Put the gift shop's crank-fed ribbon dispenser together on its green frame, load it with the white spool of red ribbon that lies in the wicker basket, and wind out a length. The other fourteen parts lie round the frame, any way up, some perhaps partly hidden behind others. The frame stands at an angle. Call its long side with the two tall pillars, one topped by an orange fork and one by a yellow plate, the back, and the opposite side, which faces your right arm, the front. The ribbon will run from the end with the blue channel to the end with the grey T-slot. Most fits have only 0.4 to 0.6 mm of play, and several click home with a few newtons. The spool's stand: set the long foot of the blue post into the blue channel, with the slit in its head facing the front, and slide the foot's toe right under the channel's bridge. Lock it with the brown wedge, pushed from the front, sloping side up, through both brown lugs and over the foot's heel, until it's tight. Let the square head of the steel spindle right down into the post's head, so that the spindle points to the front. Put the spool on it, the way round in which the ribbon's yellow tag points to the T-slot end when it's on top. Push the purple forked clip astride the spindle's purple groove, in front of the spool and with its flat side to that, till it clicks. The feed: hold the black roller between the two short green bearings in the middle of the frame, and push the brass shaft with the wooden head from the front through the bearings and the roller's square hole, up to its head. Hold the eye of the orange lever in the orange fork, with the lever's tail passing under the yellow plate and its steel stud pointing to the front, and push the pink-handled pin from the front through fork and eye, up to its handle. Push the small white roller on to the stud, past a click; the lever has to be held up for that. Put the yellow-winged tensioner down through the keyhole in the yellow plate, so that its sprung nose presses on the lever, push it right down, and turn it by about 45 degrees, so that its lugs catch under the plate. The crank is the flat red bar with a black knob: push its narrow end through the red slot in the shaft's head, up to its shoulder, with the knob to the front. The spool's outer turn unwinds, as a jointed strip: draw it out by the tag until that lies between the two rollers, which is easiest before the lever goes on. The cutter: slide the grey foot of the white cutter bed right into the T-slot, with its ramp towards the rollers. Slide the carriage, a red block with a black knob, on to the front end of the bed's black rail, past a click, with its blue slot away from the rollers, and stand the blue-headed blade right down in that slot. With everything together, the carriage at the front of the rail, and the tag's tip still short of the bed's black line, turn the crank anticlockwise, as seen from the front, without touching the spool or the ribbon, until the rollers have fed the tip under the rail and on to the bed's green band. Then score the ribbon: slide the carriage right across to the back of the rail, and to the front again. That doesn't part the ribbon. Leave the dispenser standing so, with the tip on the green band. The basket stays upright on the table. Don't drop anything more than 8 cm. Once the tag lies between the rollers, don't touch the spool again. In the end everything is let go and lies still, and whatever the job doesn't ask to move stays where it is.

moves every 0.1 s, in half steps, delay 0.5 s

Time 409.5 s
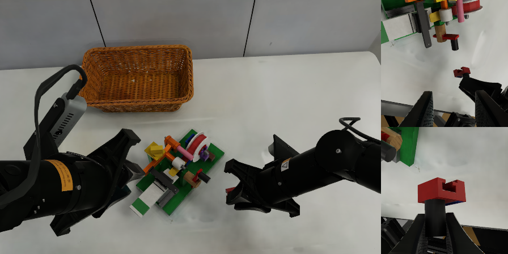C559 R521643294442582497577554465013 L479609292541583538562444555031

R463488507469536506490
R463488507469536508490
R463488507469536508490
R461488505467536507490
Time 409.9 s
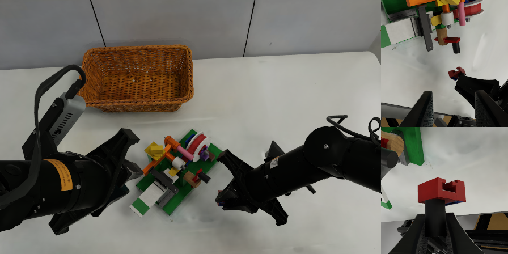C559 R516643294439579495566547441014 L478609292540583539562444555031

R461488505467536507490
R461488505467538507490
R461488505469536508490
R461488507467536507490
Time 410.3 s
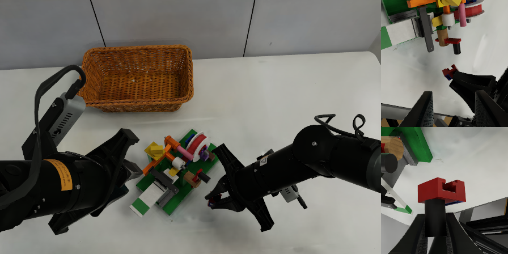C559 R511643295436577494551536422014 L478609292539583539562444555031

R463488507469534508490
R471488506479524506490
R475488508488516505490
R477488512492510505490
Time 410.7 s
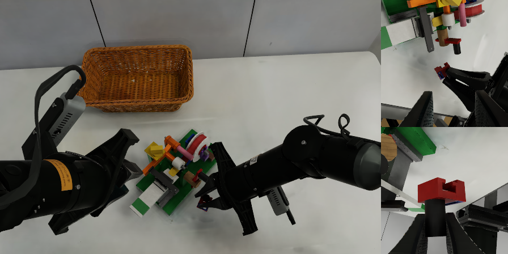C559 R506643295433574493532521408014 L478609292539583539562444555031

R477488514494508504490
R475488512494508504490
R475488512494508504490
R477490510494506504490
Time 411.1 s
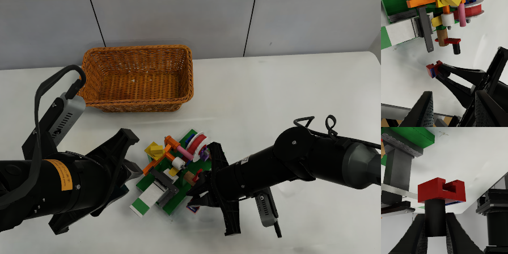C559 R502643296431572494516507401014 L478609293540583539562444555031

R483490509498504504490
R490488505
R492488503
R492488503
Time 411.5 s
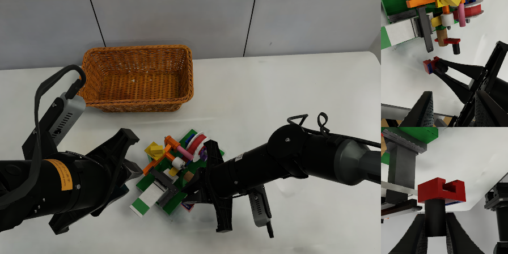C559 R499643297430571495511503401014 L478609293540583539562444555031

R492488501
R494490502
R496492500
R498494500
